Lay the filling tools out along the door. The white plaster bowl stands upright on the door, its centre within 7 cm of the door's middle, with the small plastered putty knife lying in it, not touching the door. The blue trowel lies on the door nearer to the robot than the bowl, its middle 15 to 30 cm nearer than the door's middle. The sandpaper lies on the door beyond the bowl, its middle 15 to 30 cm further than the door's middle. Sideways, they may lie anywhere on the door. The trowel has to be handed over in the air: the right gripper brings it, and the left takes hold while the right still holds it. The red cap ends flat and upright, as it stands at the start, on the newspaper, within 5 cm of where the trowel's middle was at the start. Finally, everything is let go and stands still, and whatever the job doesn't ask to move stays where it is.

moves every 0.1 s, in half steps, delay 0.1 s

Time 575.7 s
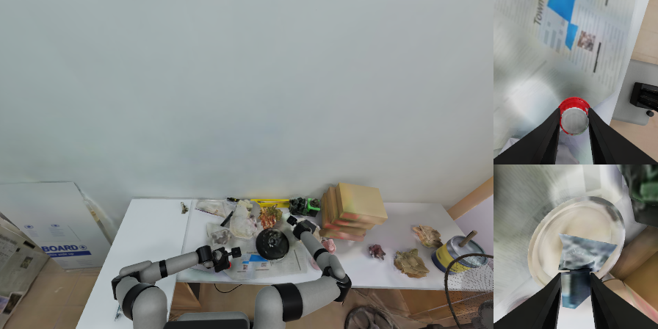C546 R592785387529591531560458568030e578696300 L484791344536593509525500403029e401716301

R509508511 L509508498500504500490
R509504511504500499490 L507508496
R506502510 L506506498
R505504509 L507504499
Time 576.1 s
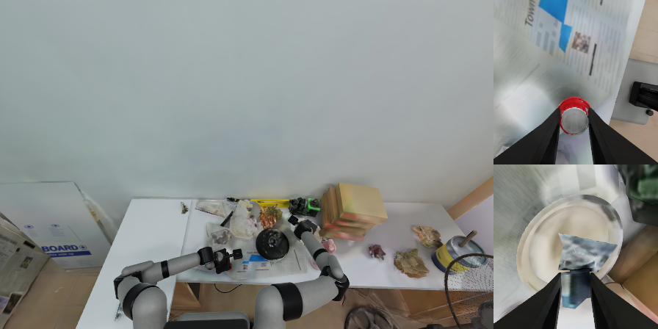C546 R594787388530590532561456566030e577698301 L486792343536593508523499403029e402717301

R505506509502500499490 L504506499
R505504509 L503508497501502502490
R502504509503500500490 L503508497
R501502507 L504504499
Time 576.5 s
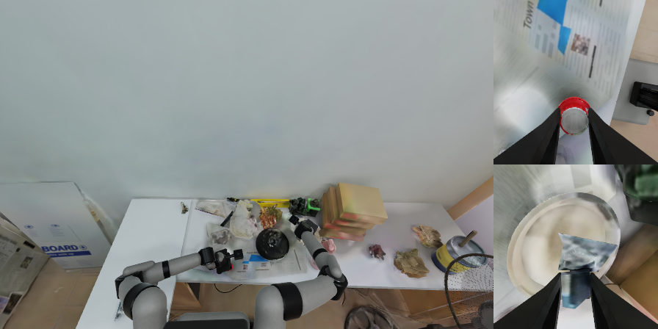C546 R595788389531589533561455566030e576699301 L487793343536593508523500403029e403718301

R498502504
R498500504
R498498504
hold
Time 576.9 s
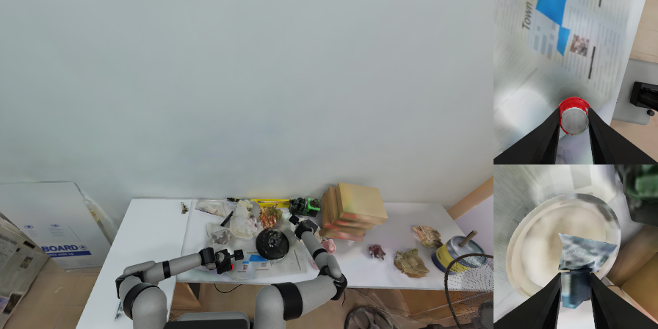C546 R595788389530589533561455566030e576699301 L487794343536593508522500403029e403718302

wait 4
R503510503 L500508500
R505522506 L500518500
R505532503 L499526498
R500534500 L502524499
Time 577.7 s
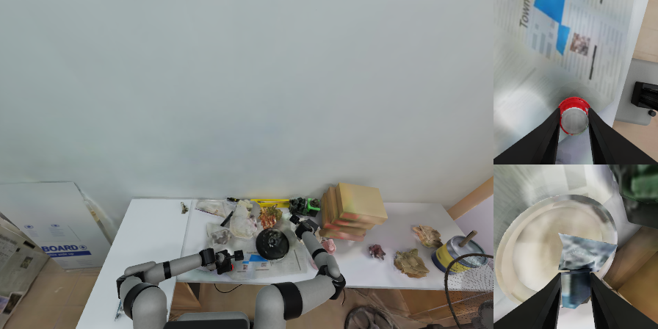C546 R597790391531589534560454565030e575701302 L487796343536593508522500402029e404719301

R498526501 L502518499
R500518503 L502514499
R501516504 L500512500
R500516500 L500510500
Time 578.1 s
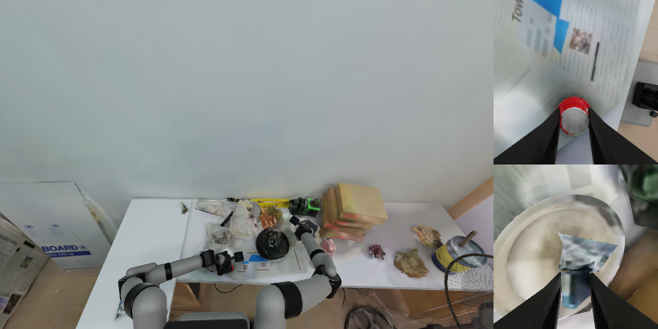C546 R598794392531588535560453565030e573704304 L487800343535593508522500403029e405721301

R499516498 L502508499
R499514498 L502508499
R500514500 L499510498
R497512500 L500508500
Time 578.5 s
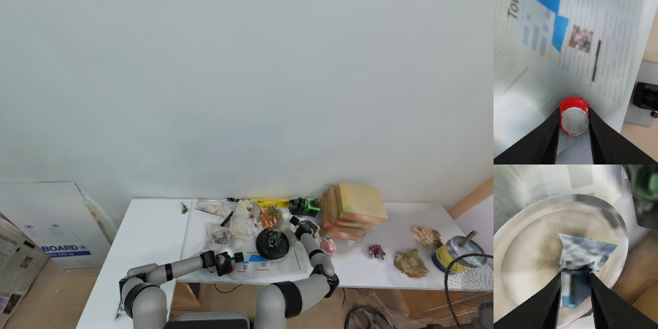C546 R598796393531588535560453565030e572706304 L487802343536593508522500402029e405721301

R497510497 L500504500
R497506497 L499504498
R497504497 L496504498
R497504497 L496504498
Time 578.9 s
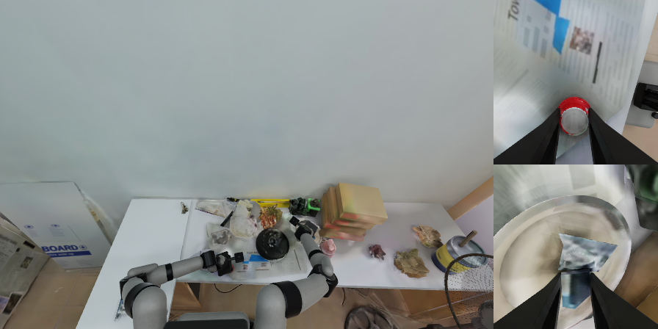C546 R598797393531589535560453565030e572706305 L488802344536593509522501402029e405721301

R497502497 L496504498
L496504498
L497504497
L497504497
R500502497500500500515 L497502497500500500524
R502502499500500500515 L497504497500500500524
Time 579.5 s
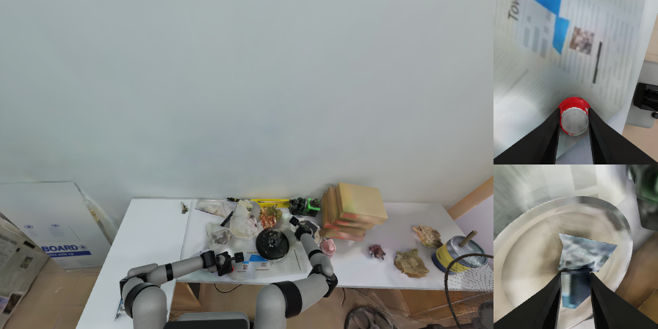C546 R598797393531589534560454565030e572706305 L488802344536593509522501402031e405722301

R502500499500500500513 L499502498500500500520
hold
L500496503
L500496503
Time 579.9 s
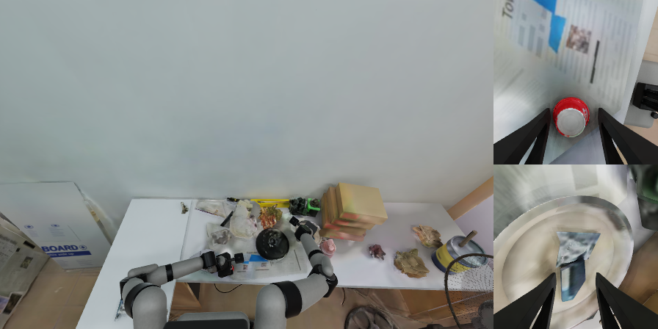C546 R598797392531589534560454565042e572706305 L488803343536593508522500402051e405721301

hold
R497494497 L500480506500502500500
R496488495 L497462508500502503500
R494476490 L492442518500506506500
R495466485 L485434526498506507500
R496462490 L482442528498506507500
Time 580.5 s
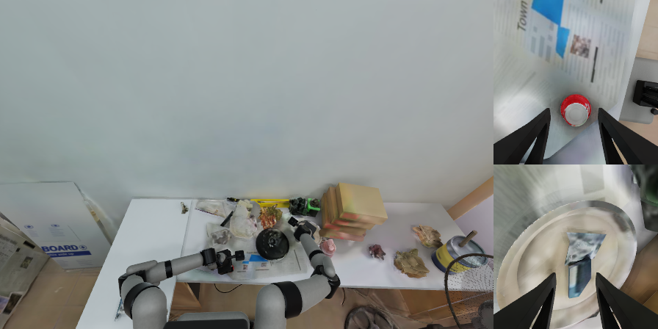C546 R595795391529590533561456566042e574705303 L487795345535594507519501402051e405717303

R493466485 L476464542498506510500
R488474476 L466484556498508513500
R485478473 L462490567500510513500
R482486470502500496500 L471492562499512511500
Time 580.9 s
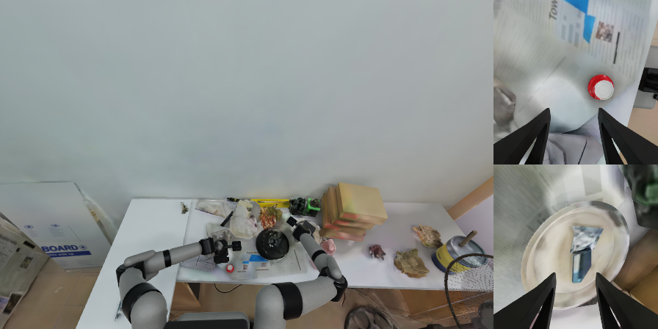C546 R591790388529589534560455566042e577700300 L480789355527596505515500401051e405708308

R480494467 L473494560498512510500
R478502466 L473496560499510511500
R486506472 L480498541499508508500
R492506475 L489498530500508506500
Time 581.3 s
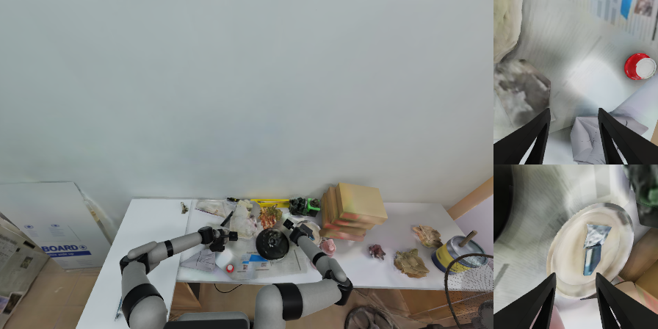C546 R586788382530588536560453565042e579697297 L473788368520598503508501400051e410701312

R492504478 L489500528498508504500
R489504478 L486498530500506506500
R491504481 L490496525498504504500
R496504483 L496496520498504504500
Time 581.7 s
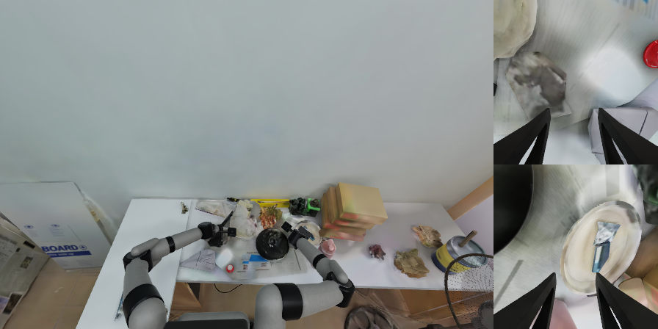C546 R584788380530588536560453565042e580697296 L471788373517599501504501400051e412700314

R495504485 L497498515
R497504487 L498498513
R498504489 L498498510498502501500
R501502489 L498498510
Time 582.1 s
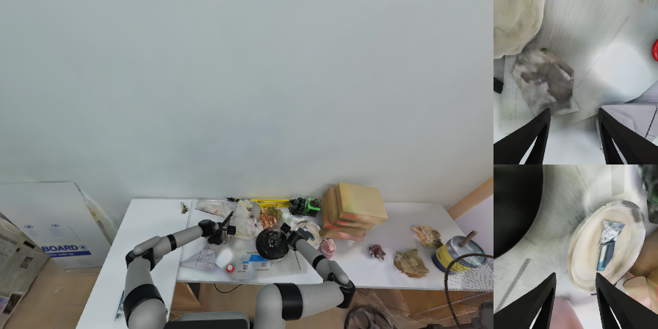C546 R582789378530588536560453565042e580697295 L469789376515599500503500400051e414699315

R500504487 L499496511501504502500
R498504489500502497500 L501496510
R498504489 L498496510
R499504493 L500498506
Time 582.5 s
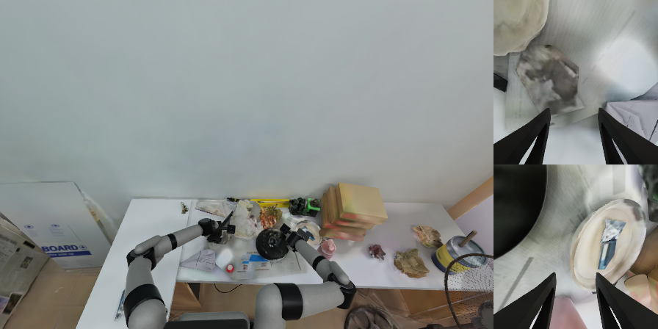C546 R582789377531588536560452565042e581697295 L468789377514599501501500400051e414699316

R503502495 L503496503
R503502495 L504496502
R503502495 L504496502
R503502495 L504496502
R502502496 L504496502
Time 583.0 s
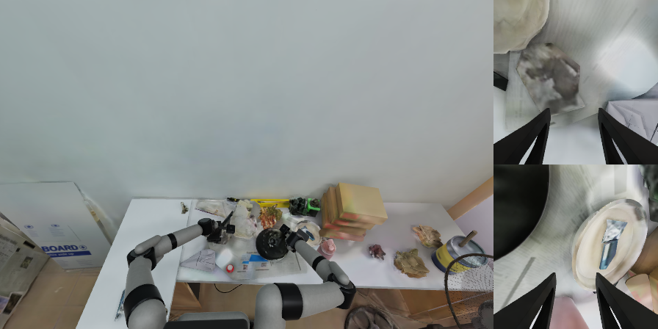C546 R582789376532588536560452565042e581697295 L468789378514599500501500400051e415699316

L501496502
hold
hold
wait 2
R505512503500500500494 L507518499498504501485
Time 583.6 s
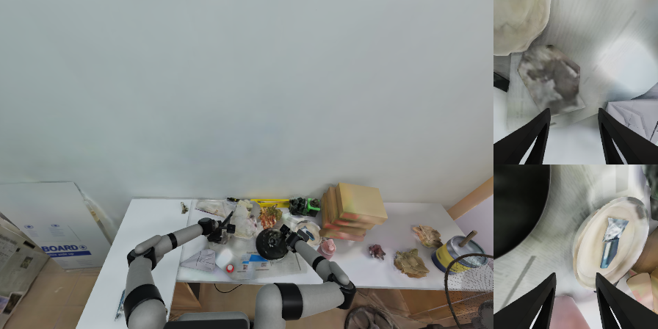C546 R582789376532588536560452565042e581698295 L469788378514599500501500400051e415699316

R512524508500500500494 L513536497498508501485
R515534511 L516548494498506501492
R505532515 L516550488
R500524518 L512542490499504498500
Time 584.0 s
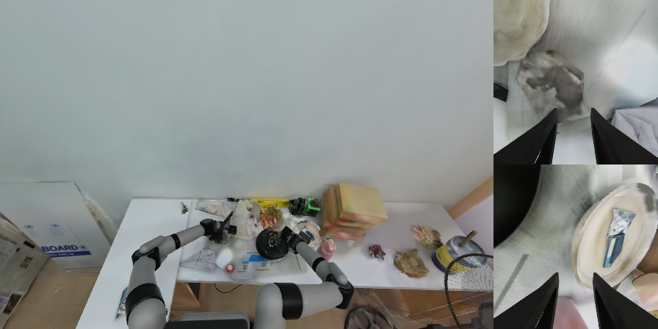C546 R586794376534588534560452565036e580700295 L470794379513599500498500400035e418702317

R502516517 L510532494
R500514516 L506528498
R499512514 L506524500
R498508513 L507520499
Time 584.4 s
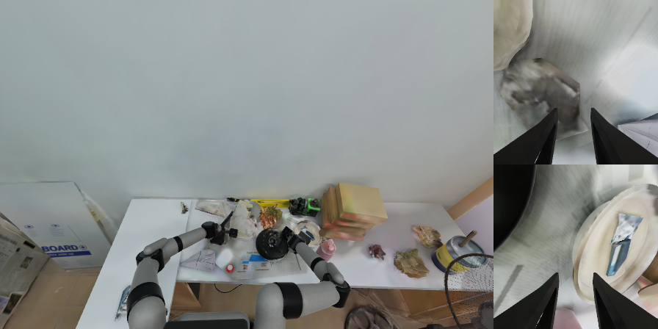C546 R587798377533588534560452565036e579703297 L472800378514599498496499400035e420706317

R499506511 L506516500501502502500
R499506511 L506514500
R499506511 L506514498
R499506511 L505516496
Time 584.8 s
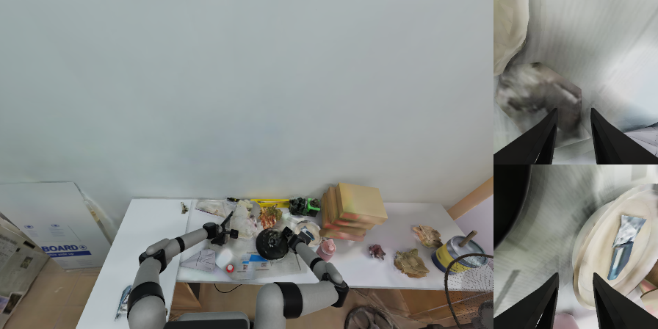C546 R587799378533588534560452565036e578704297 L472802378513599498495499400035e422707317

R498504513 L503514497
R498502510 L502512496
R495500510 L500512494
R497500508 L502512496
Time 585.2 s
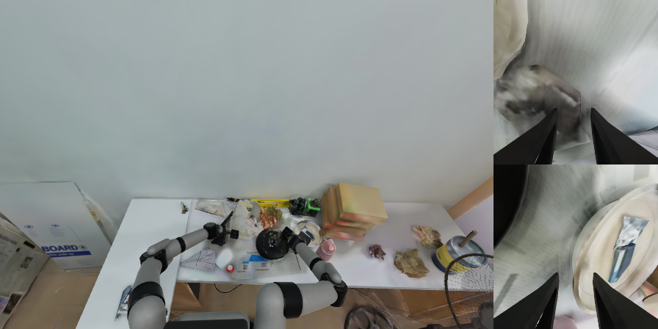C546 R587800378533588534560452565036e578705297 L473802378513599499495499400035e422707317

R497498508 L502512496
R497498508 L500512494
R498498507 L500512494
R498500504 L500510494
L500512494
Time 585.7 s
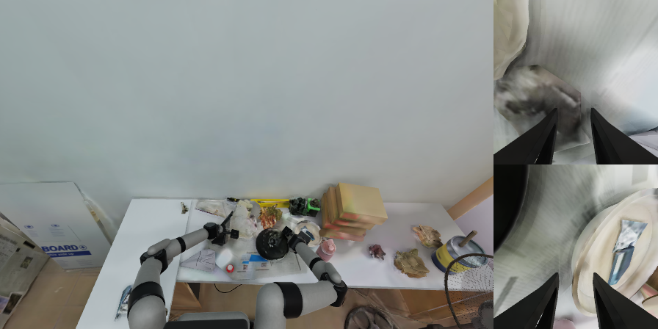C546 R587800379532588535560452564036e578705298 L473802378513599499495499400035e422707317

L500510494
L500510494
R501500502500500500464 L500510494502500499465
R500500500500500500464 L500510494502500499465
R500500500500500500479 L501512492499500498480
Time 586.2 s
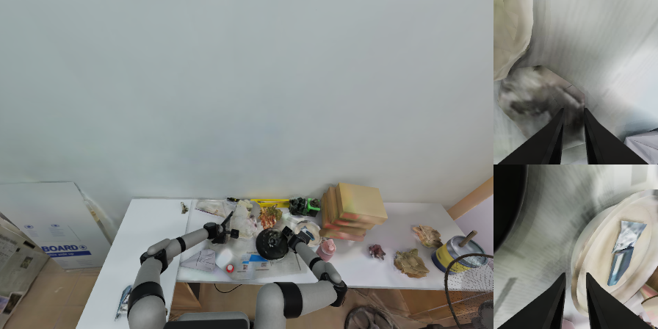C546 R587800379532588535560452565008e577705298 L473802379513599500495500400010e422707317

R500498500500500500494 L500510494500500500491
R500498500500500500494 L500510494500500500491
R502500499500500500494 L498510494498500501491
L498510494
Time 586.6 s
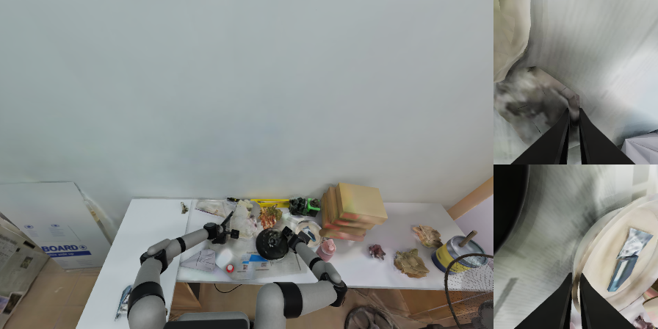C546 R587800379532588535560452565007e577705298 L473802379514599500495500400010e422707317

L496510495
L496510495
L496510495
L496510495
L496510495
L496508495
L495510494
R496500501 L496490498501498502491
R492498499 L496472501504498502491
R490498498 L501446504506498500491
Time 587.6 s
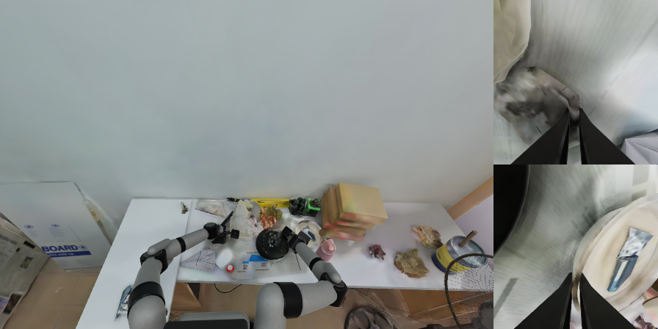C546 R587800379532588535560452565007e577705298 L474801378513599499494500400009e421706317

R485498497 L499428514508496501491
R486496496 L500420518510496502491
R492496497 L499450511507498502491
R487494498 L497452508507498502492
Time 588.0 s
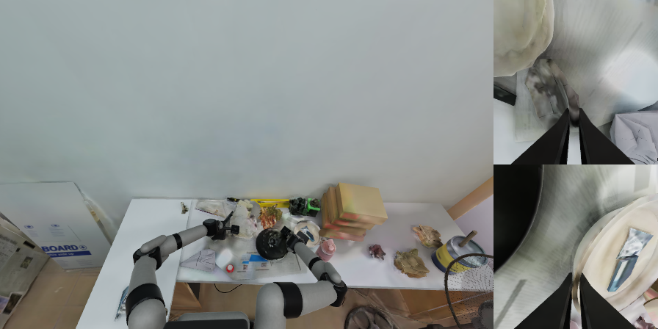C546 R584800379531588535560453565007e577705298 L474787381513599505496505400009e418699317

R485488497 L494440508507496502492
R477486498 L488428513510496505492
R482464500 L468424525515492505492
R484444500 L457426524518490506492
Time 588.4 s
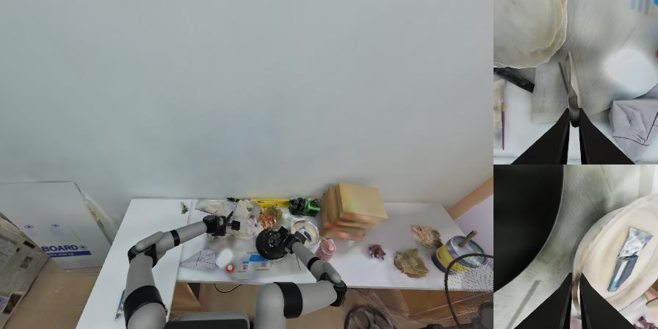C546 R580799378531589535560454565007e578704298 L473777381511599509497509400009e416694317

R487434503 L436444526521488506492
R500436503 L427458526522488507492
R500452500 L438474519518488506492
R492464497500498497494 L436486515517490504492
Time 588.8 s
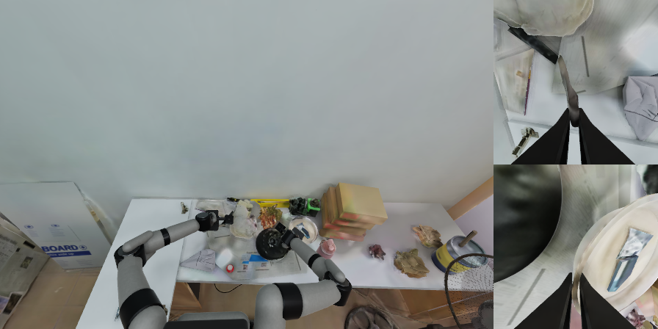C546 R575788379530589535560454565007e579699297 L463767386506597523503522403009e409687313

R486470493500496497494 L432492516520490504492
R485466495500496497494 L419494520521488506492
R494474500 L445498510511492504492
R492478497500496497494 L449496512512494505492
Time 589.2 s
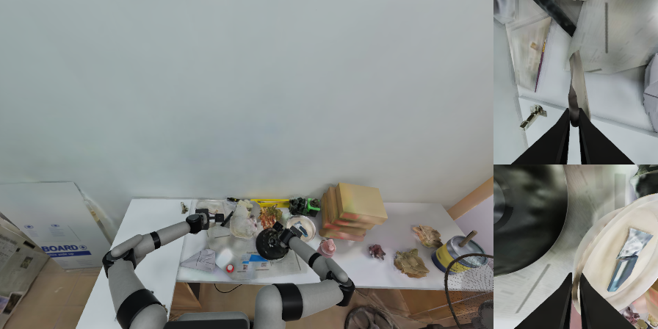C546 R571783378529589536558454567007e580696296 L449766389501594534508534406009e403686308

R484482490499494496494 L439492518518492506492
R474480491500492497494 L429492519522490504492e465510472
R486482499 L441496511514492504492e473510478
R486486496500494497494 L444500509512494505492
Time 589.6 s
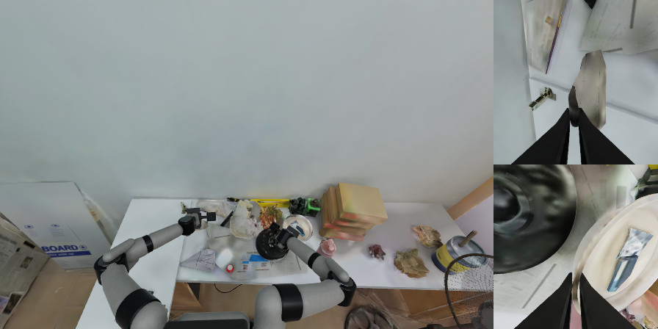C546 R566780377527589538555454570007e580694296 L436765392495589544513545411009e397687304

R478488490499492496494 L440498513518492506492
R465490488500490497494 L432494519522492504492
R479488497503492497494 L444496511514492504492
R480488499502492496494 L445498513514494504492
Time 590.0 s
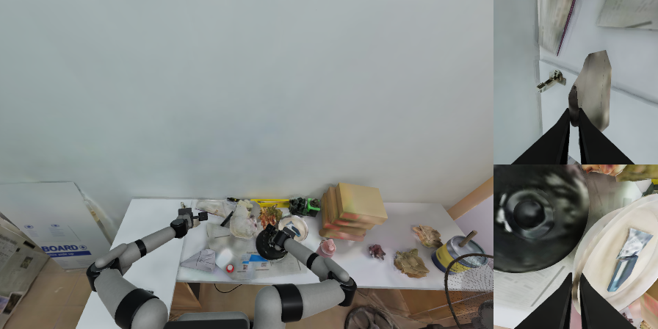C546 R560780374524589538551455573007e580693296 L425765394490584553515554417009e394688300

R474488494502490496494 L437496522518492506492
R462490490500488497494 L426498524521492506492
R478492496502492499494 L440500513512492505492
R482490497502492496494 L445502516512494505492
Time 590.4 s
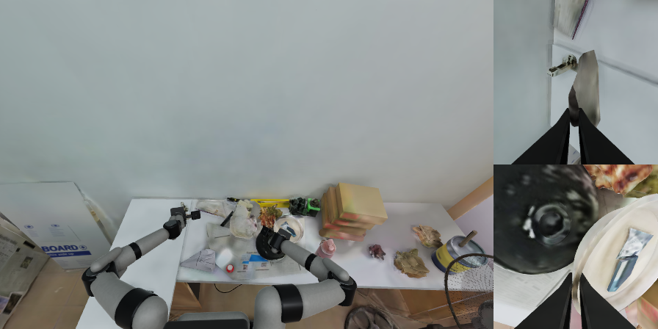C546 R555779372522589539546455576007e580692296 L416764398487578561516562424009e392690298

R469488495503488497494 L440502528517494504492
R458490491502486499494 L430504532520492504492
R475492498502492499494 L458506515511496504492
R476490500503492497494 L458508518511496504492
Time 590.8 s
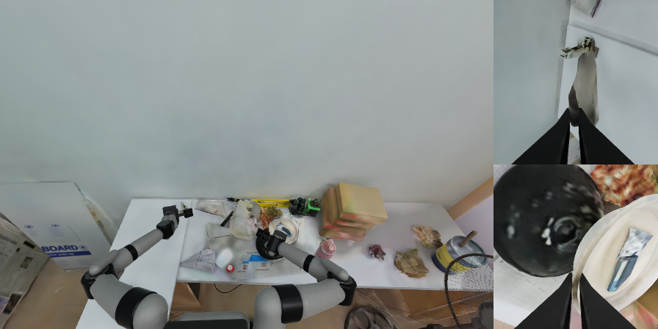C546 R548779370519589541540454580007e579692296 L404765403482571568518570431009e390693297

R469490495502490496494 L447506533515496505492
R457490493500486497494 L430510539519494507492
R473492497502490499494 L463510521511498504492
R477488498503492497494 L475512527510500502492
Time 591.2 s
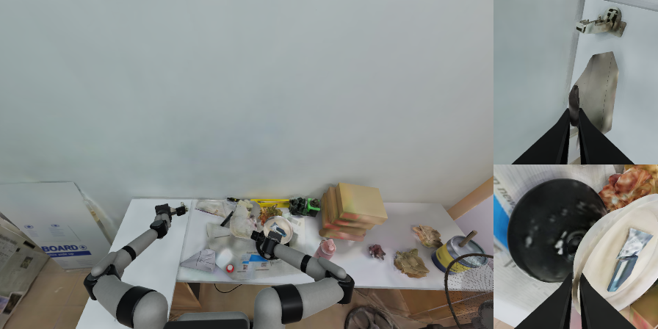C546 R542778369517589543534454582007e578692297 L391767408477564573517577439009e391697298

R469490495502490499494 L466512540514500504492
R460492490502488499494 L445514547517496504492
R473492497502492499494 L468516525510498502492
R475492495500490497494 L473516526510500502492
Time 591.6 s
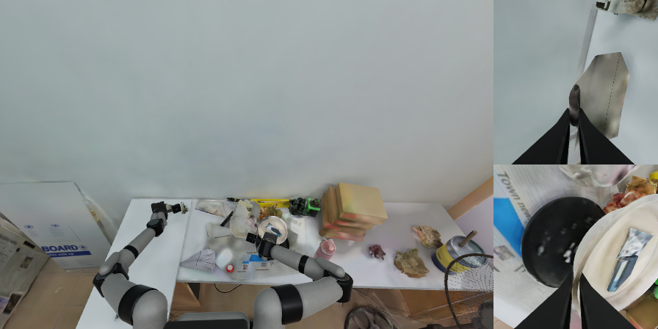C546 R535777367513589544528454584007e578692298 L382769415474557578516582445009e395703302

R469490495502488496494 L470512545515502503492
R457490493502486499494 L451516547517498504492
R470492496502492499494 L474518528510498502492
R466490495502490499494 L484526527508500501492
